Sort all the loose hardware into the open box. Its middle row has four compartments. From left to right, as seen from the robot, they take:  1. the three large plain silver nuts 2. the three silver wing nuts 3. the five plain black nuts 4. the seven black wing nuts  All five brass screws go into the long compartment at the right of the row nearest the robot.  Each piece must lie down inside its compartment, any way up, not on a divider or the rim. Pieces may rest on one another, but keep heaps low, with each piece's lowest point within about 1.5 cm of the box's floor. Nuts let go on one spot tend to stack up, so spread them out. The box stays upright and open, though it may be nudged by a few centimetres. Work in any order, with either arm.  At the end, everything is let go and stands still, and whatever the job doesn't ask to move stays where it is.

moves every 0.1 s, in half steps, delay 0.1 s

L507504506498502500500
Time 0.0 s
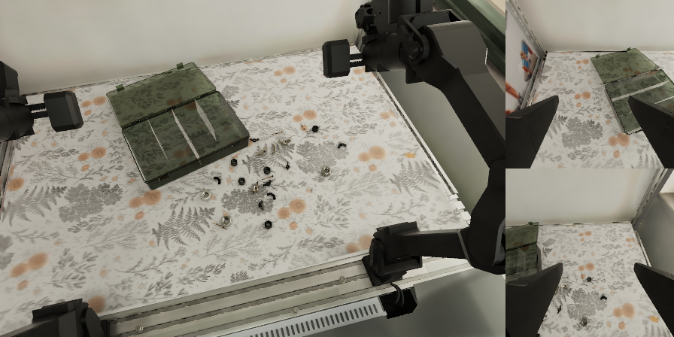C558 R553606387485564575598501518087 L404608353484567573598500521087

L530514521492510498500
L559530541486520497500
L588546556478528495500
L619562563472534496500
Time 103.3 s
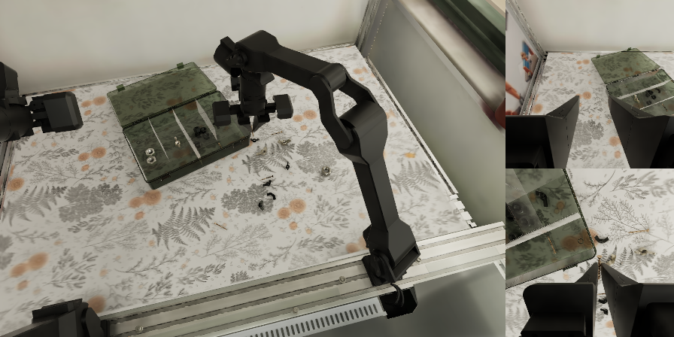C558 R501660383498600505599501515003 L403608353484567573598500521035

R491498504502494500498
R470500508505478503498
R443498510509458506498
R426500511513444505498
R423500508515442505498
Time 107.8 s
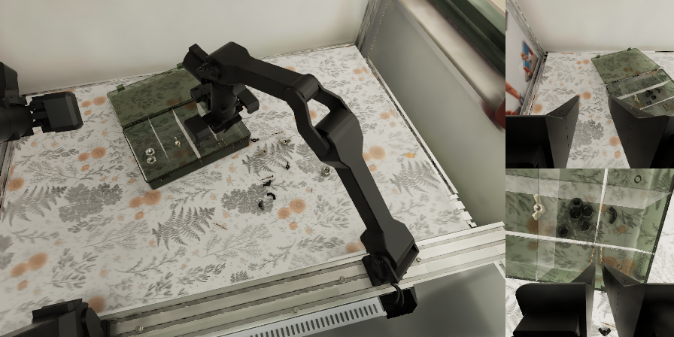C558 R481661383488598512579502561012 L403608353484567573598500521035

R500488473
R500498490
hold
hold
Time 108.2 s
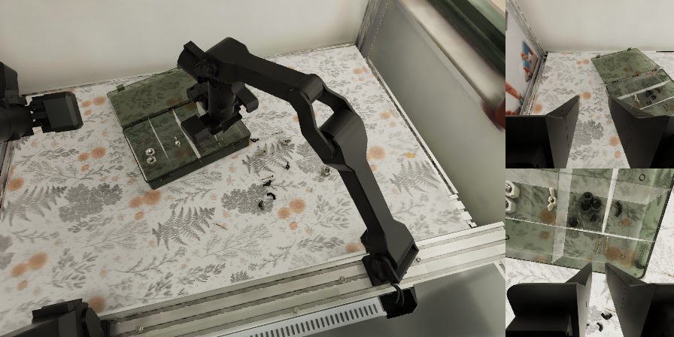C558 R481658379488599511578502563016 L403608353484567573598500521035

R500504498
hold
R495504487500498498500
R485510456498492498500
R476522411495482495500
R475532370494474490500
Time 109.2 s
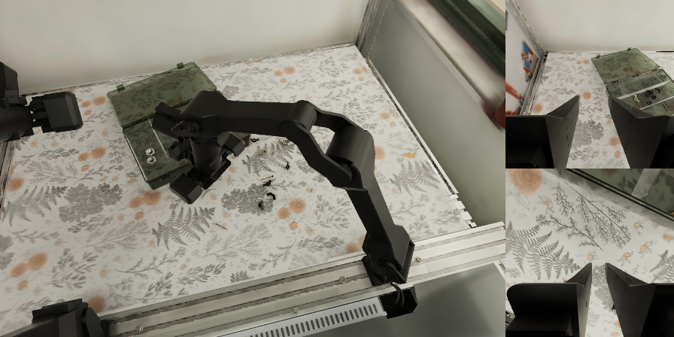C558 R478667339496600503557500582016 L403608353484567573598500521035

R529530394496476491500
R524520438497486493500
R509508477
R501500496
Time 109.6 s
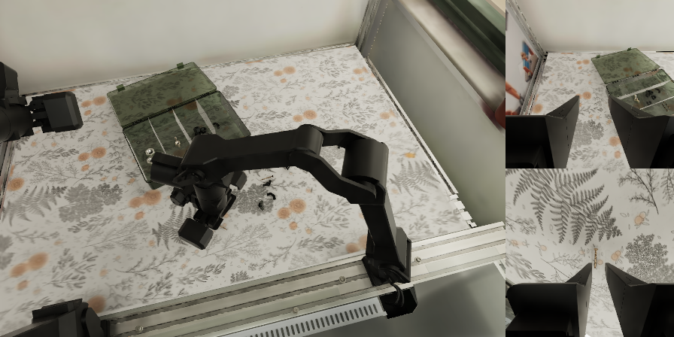C558 R482670325500600501547499588016 L403608353484567573598500521035

hold
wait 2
R500512500500504500500
R498522500
R500528500500504500500
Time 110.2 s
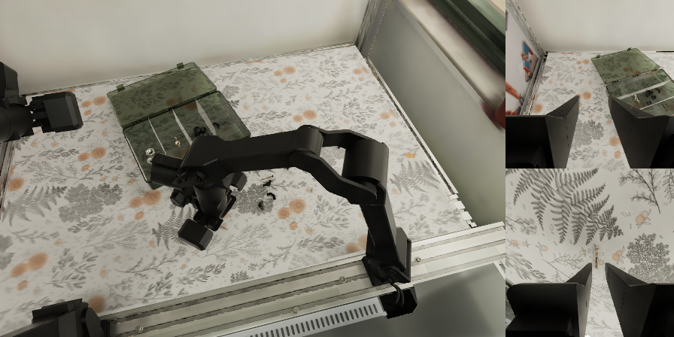C558 R482671325500600501548499588016 L403608353484567573598500521035

R500528500
R500522500
R502516500
R500510500
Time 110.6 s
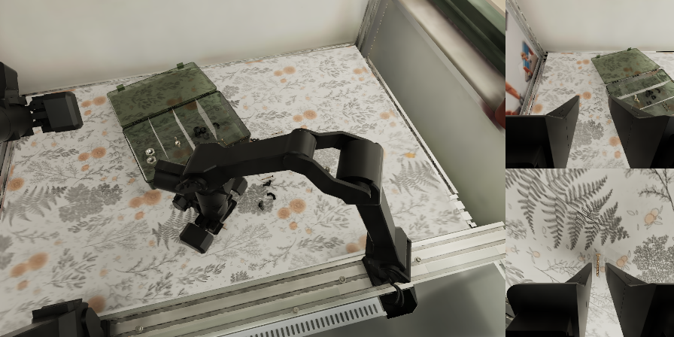C558 R482676325500600501549499587016 L403608353484567573598500521035

R500510500
R500508500
R502506500
R500502500500502500484
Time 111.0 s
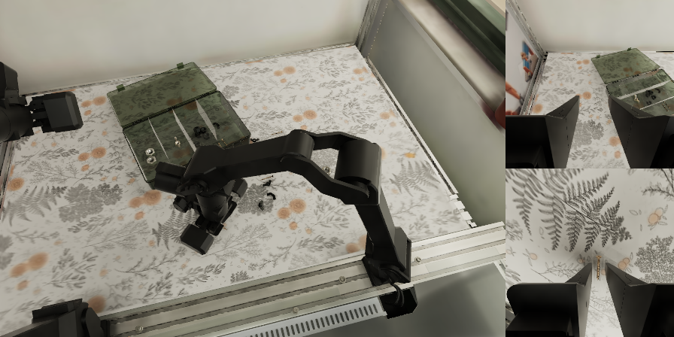C558 R482677325500600501549499587016 L403608353484567573598500521035

R502502500500502500484
hold
hold
hold
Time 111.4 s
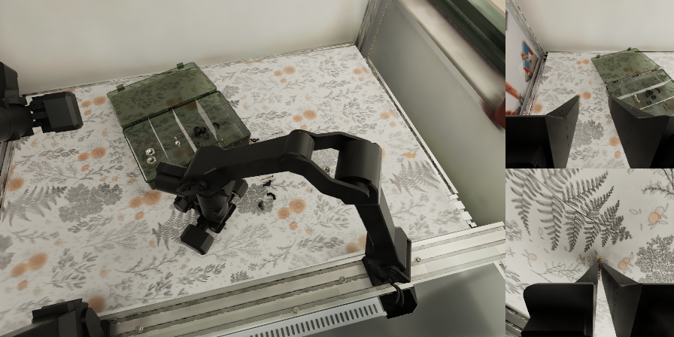C558 R482678325500600501550499587003 L403608353484567573598500521035

hold
R502478500
R500456500
R498448526502504502498
R499450553502510502498
R494452566503514505498
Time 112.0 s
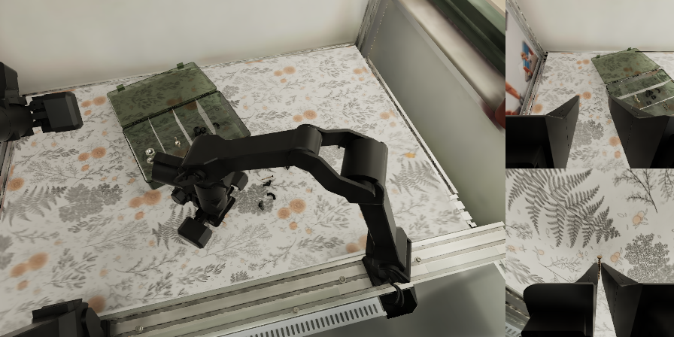C558 R482670328499600501552499586003 L403608353484567573598500521035

R496452565503512505498
R498472538503506505498
R499488514
hold
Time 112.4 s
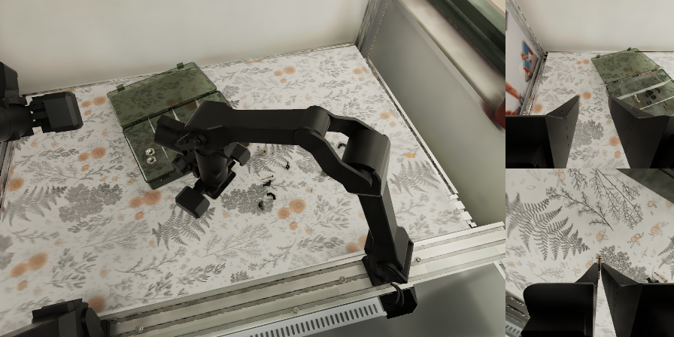C558 R481663338497600503557499582003 L403608353484567573598500521035

hold
hold
R496498509500502500498
R486494536502508502498
R476490573503516507498
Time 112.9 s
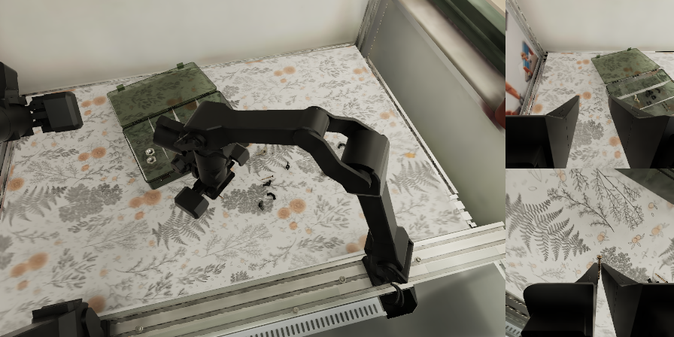C558 R480663339497600503558499582003 L403608353484567573598500521035

R473488605504520509498
R479486626504524509498
R489488635506526510498
R500490633506526510498
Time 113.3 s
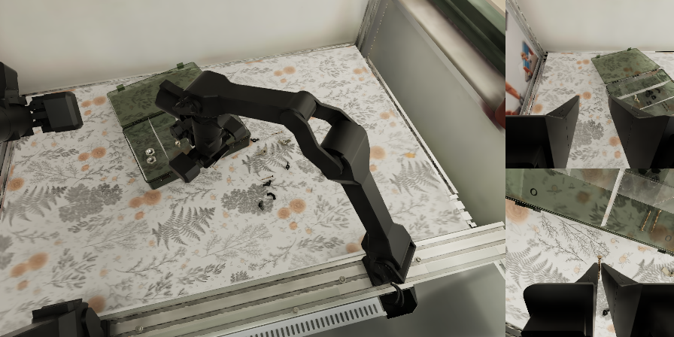C558 R476661360492599507569500572003 L403608353484567573598500521035

R507494620506522510498
R512496595505518507498
R510498557503512505498
R504500521
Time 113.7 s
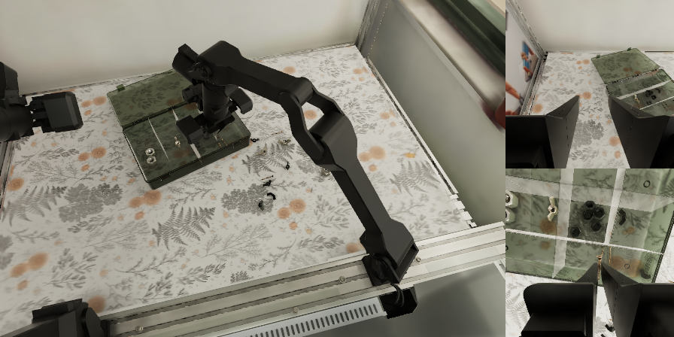C558 R478661382488598512579502561003 L403608353484567573598500521035

R499500504
hold
hold
hold
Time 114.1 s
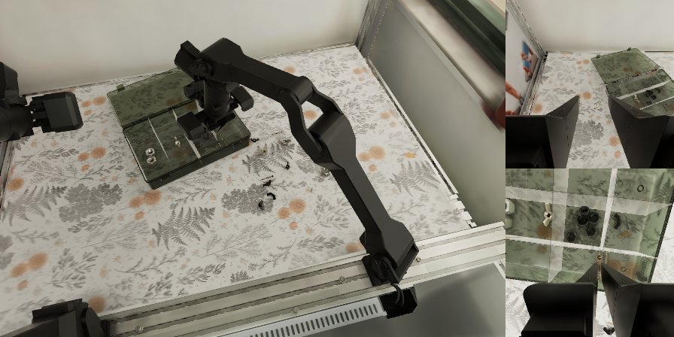C558 R478661384488598513580502560003 L403608353484567573598500521035

hold
R500510500
R500522500
R498530500
R498528500
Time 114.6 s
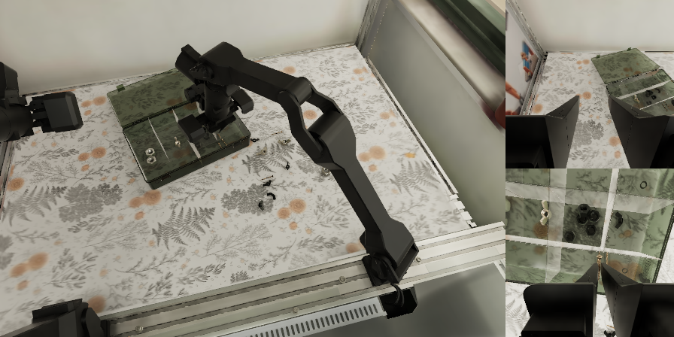C558 R478664383488598513580502560003 L403608353484567573598500521035

R500526500
R500528500
R500528502
R500526500
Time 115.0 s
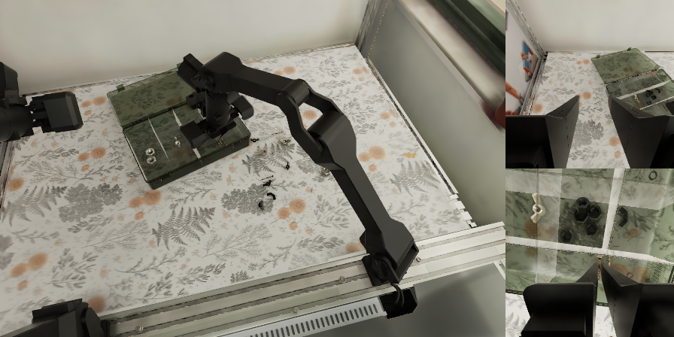C558 R478669383488598513580502560003 L403608353484567573598500521035

R500528500
R500528500
R500518500
R502512500
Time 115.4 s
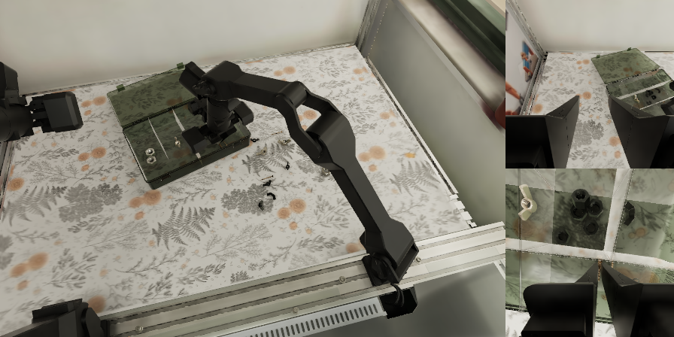C558 R478674383488598513580502560003 L403608353484567573598500521035

R500504502500500500514
R498500500500500500508
R500500500500500500506
R500500500500500500494
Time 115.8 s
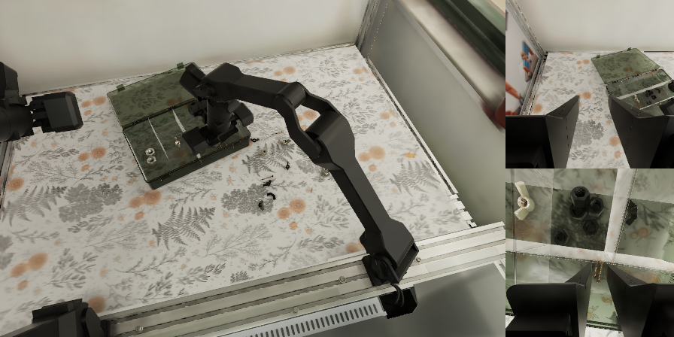C558 R478675383488598513580502560010 L403608353484567573598500521035

R502500500500500498506
hold
hold
hold
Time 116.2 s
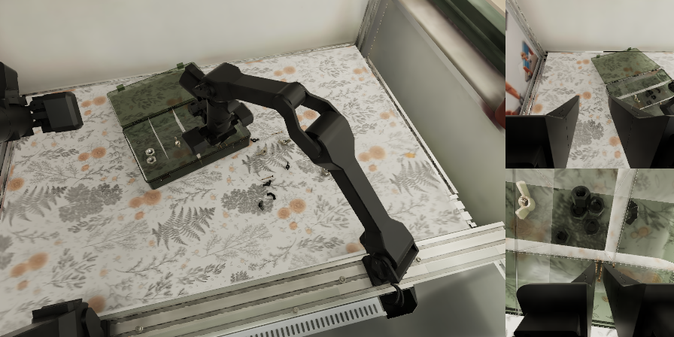C558 R478675383488598512580502560008 L403608353484567573598500521035

hold
R502480500
R503458497
R507430495
R514418491
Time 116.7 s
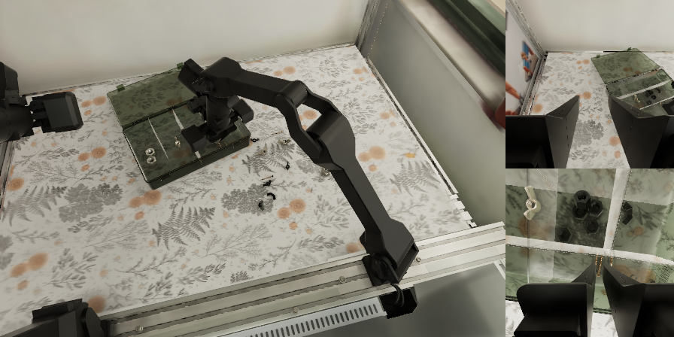C558 R478670383488599512580502560008 L403608353484567573598500521035

R523436480500496500515
R529460471498494498515
R519484480498496498505
R506494491
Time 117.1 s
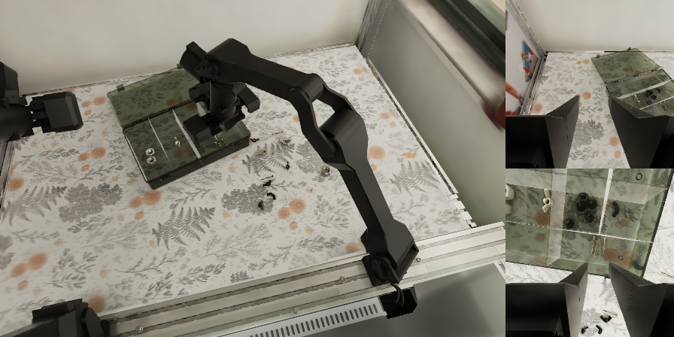C558 R482658379489599512578502562024 L403608353484567573598500521035

hold
hold
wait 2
R503500497
R508504490498496498500
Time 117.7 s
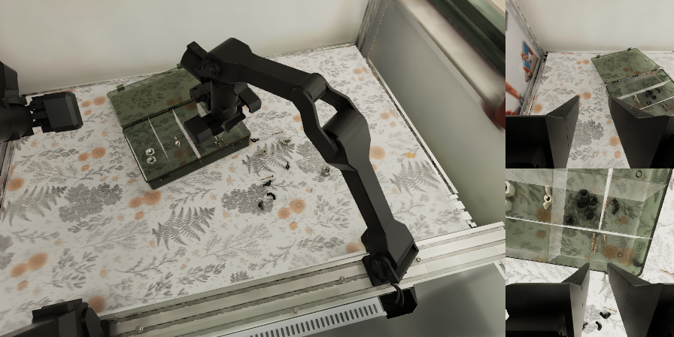C558 R483658379489599512578502562022 L403608353484567573598500521035

R515508477497494497500
R526510465497490495500
R537514453497488493500
R543518444495486493500
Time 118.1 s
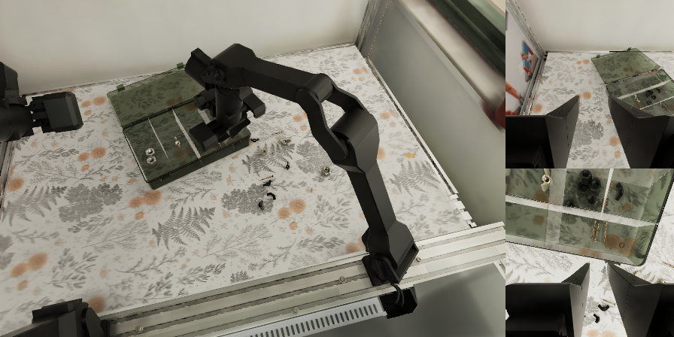C558 R487659373491599509575501566022 L403608353484567573598500521035

R552524440495486493500
R557526435495486493500
R560528431495484493500
R564530432496484491500
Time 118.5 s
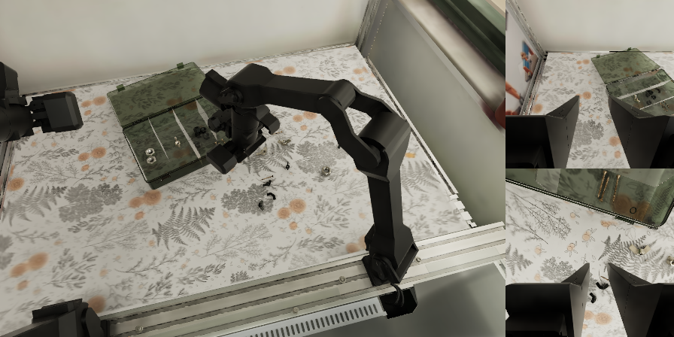C558 R497663361495600505568500573022 L403608353484567573598500521035

R563532436496486491500
R557530443495488493500
R549524451497490495500
R537520461497490497500
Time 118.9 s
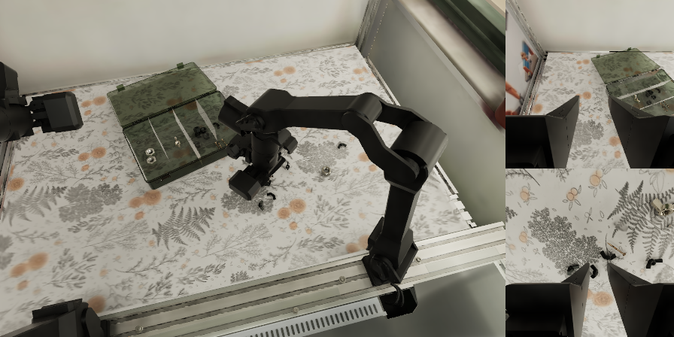C558 R510668348499600502561499579022 L403608353484567573598500521035

R523510478
R508504491
hold
hold
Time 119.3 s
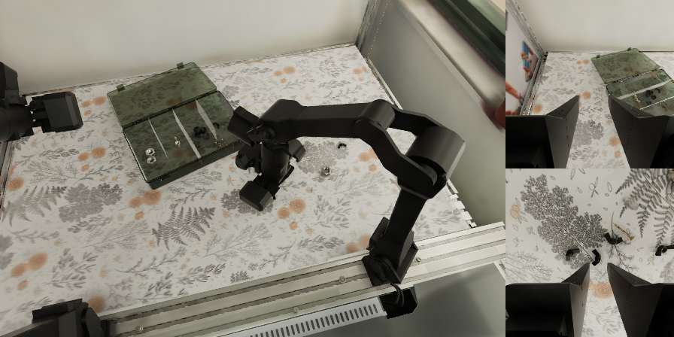C558 R514670344500600501558499581022 L403608353484567573598500521035

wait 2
R500512500
R498522500
R500528498
R500528500
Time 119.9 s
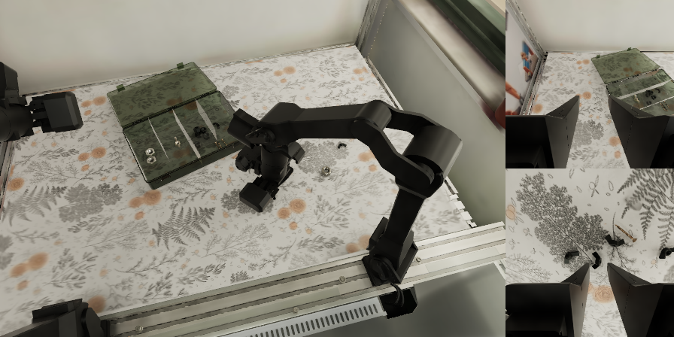C558 R513673345500600501558499581022 L403608353484567573598500521035

R500522500
R500516500
R500510500
R500508500
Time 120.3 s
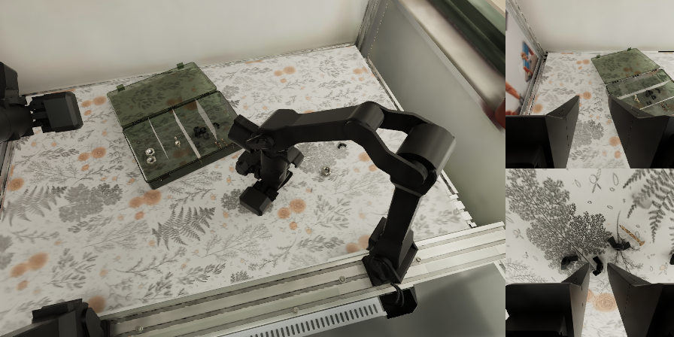C558 R513677344500600501558499581022 L403608353484567573598500521035

R500504502
R500504500
R500502500500500500479
R500500500500500500479
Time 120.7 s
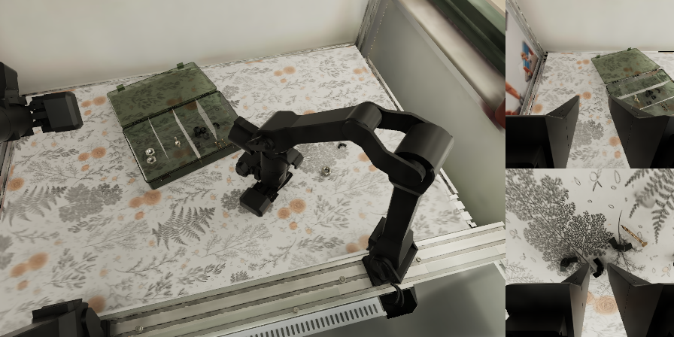C558 R513677344500600501558499581017 L403608353484567573598500521035

R500500500500500500490
R500500500500500500491
R500500500500502500491
hold
R500478500
R502456500
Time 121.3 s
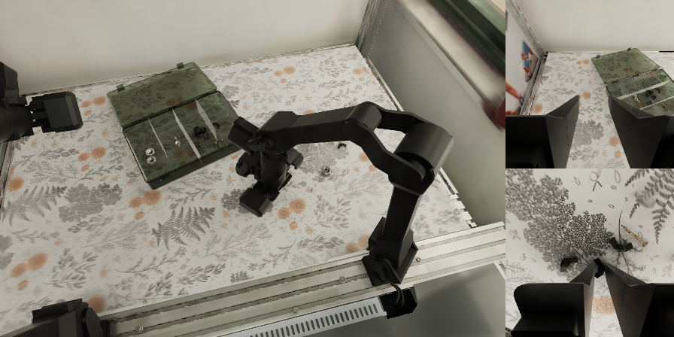C558 R513677344500600501558499581011 L403608353484567573598500521035

R487446524503506505491
R472450545505512507491
R467452556506516510491
R467454556506516510491
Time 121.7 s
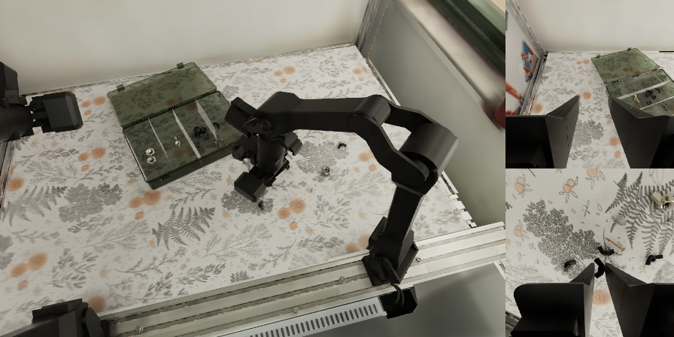C558 R510667350497600503563499578011 L403608353484567573598500521035

R481472533503510505491
R494490511
hold
hold
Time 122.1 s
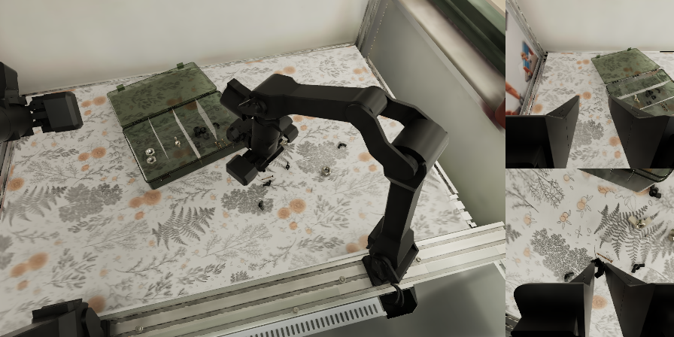C558 R507663356495600505567500574011 L403608353484567573598500521035

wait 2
R494498507502502502491
R480494524503506505491
R460488551507512508491
R445484574508520512491
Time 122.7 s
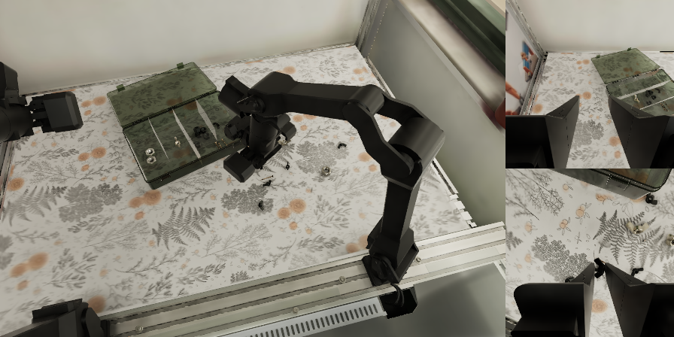C558 R504662359493600507569500572011 L403608353484567573598500521035

R435484592509524514491
R431484604511528517491
R434486608511528517491
R440490608510530519491
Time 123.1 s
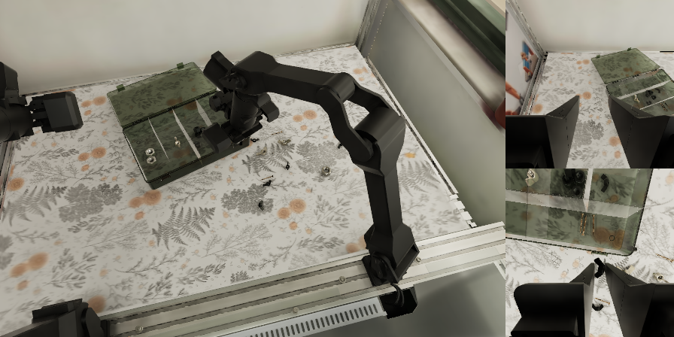C558 R489660380484597516582504557011 L403608353484567573598500521035

R445492605510528519491
R455496593509526516491
R465500578507522514491
R477500558506516511491
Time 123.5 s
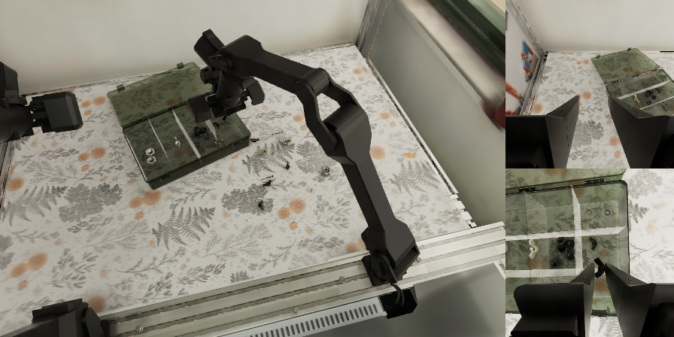C558 R481660397478594525589509544011 L403608353484567573598500521035

R486502536503510507491
R495500513
R497498503
hold
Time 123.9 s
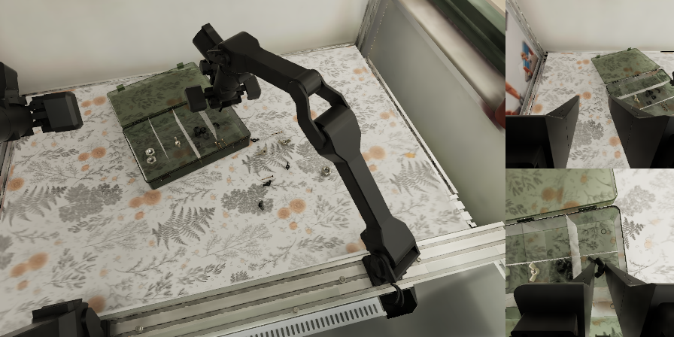C558 R478661404476593528592512538011 L403608353484567573598500521035

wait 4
R500510500
R502524500
R502530500
R502528502
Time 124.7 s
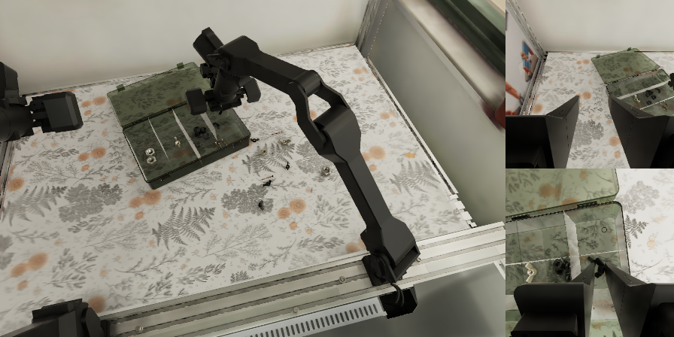C558 R478664404476593528592512538011 L403608353484567573598500521035

R500524502
R498530500
R500526500
R500526500
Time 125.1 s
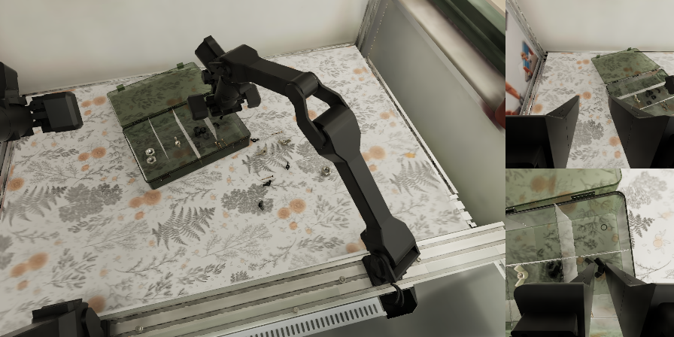C558 R478669404476593529592512538011 L403608353484567573598500521035

R500514500
R500508500
R500502500500500500514
R498500500500500500509
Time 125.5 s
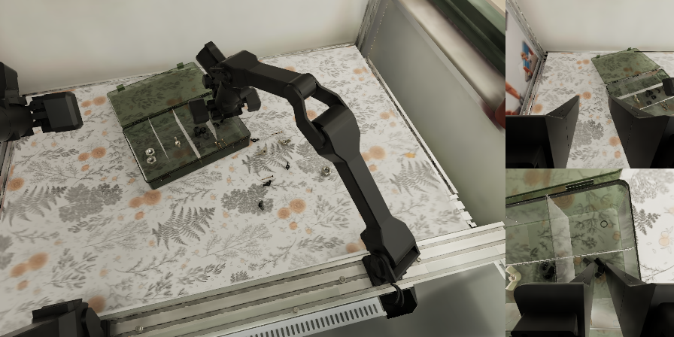C558 R478672404476593528592512538011 L403608353484567573598500521035

R500502500500500500508
R502500502502500500495
R500502500500500500506
hold
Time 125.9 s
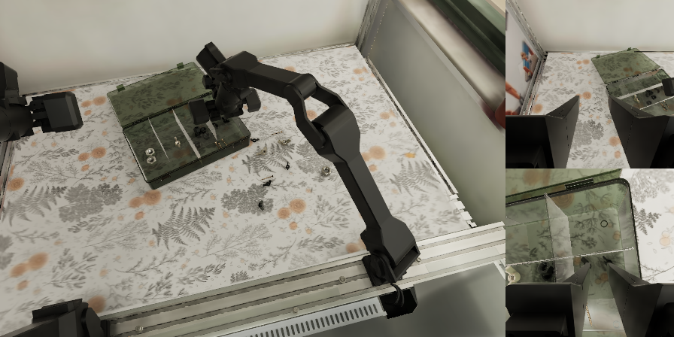C558 R478672404476593529592512538020 L403608353484567573598500521035

hold
hold
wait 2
R503482497
R503464497
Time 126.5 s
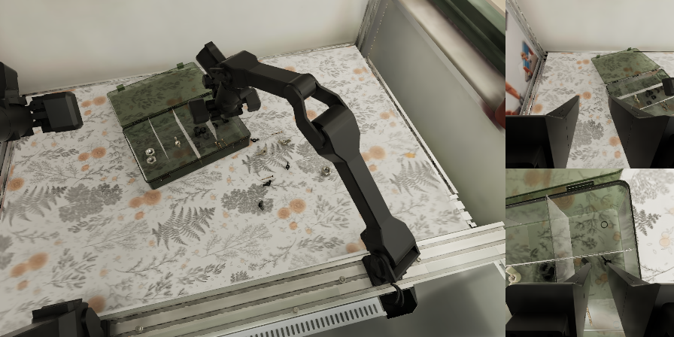C558 R478672404476593529592512538019 L403608353484567573598500521035

R507448487
R511436480
R530444468495506497500
R543452460491510496500
